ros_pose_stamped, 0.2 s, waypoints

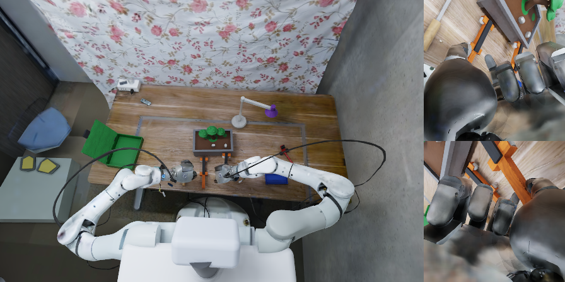R 350 -66 106, 8 -10 -99, -9 -99 9, 15, tips 33 -146 241, 32 -169 241, 29 -143 144, 51 -139 138, 63 -149 117. L 369 129 146, 61 1 -79, 14 -99 10, 29, tips -44 149 229, -42 188 229, -14 157 133, 6 159 130, 24 168 117. Camera -83 -30 1392, 45 3 -89, 4 -100 -1
right_pose: {position: {x: 0.3498, y: -0.0657, z: 0.1063}, orientation: {x: 0.997, y: -0.044, z: 0.040, w: 0.049}}
right_gripper: {position: 0.0147}
right_thumb: {thumb_x: 0.0332, thumb_y: -0.1462, thumb_z: 0.2414}
right_index: {index_x: 0.0321, index_y: -0.1693, index_z: 0.2407}
right_middle: {middle_x: 0.0287, middle_y: -0.1427, middle_z: 0.1444}
right_ring: {ring_x: 0.0508, ring_y: -0.1390, ring_z: 0.1381}
right_little: {little_x: 0.0631, little_y: -0.1485, little_z: 0.1175}
left_pose: {position: {x: 0.3691, y: 0.1288, z: 0.1455}, orientation: {x: 0.943, y: 0.082, z: 0.322, w: 0.023}}
left_gripper: {position: 0.0294}
left_thumb: {thumb_x: -0.0441, thumb_y: 0.1493, thumb_z: 0.2291}
left_index: {index_x: -0.0418, index_y: 0.1880, index_z: 0.2286}
left_middle: {middle_x: -0.0140, middle_y: 0.1571, middle_z: 0.1329}
left_ring: {ring_x: 0.0057, ring_y: 0.1593, ring_z: 0.1300}
left_little: {little_x: 0.0235, little_y: 0.1679, little_z: 0.1166}

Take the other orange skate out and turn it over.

right_pose: {position: {x: 0.3393, y: -0.0597, z: 0.0785}, orientation: {x: 0.996, y: -0.028, z: 0.074, w: 0.039}}
right_gripper: {position: 0.0000}
right_little: {little_x: 0.0631, little_y: -0.1486, little_z: 0.1174}
left_pose: {position: {x: 0.3760, y: 0.1442, z: 0.1440}, orientation: {x: 0.948, y: 0.079, z: 0.309, w: 0.012}}
left_gripper: {position: 0.0321}
left_index: {index_x: -0.0416, index_y: 0.1877, index_z: 0.2284}
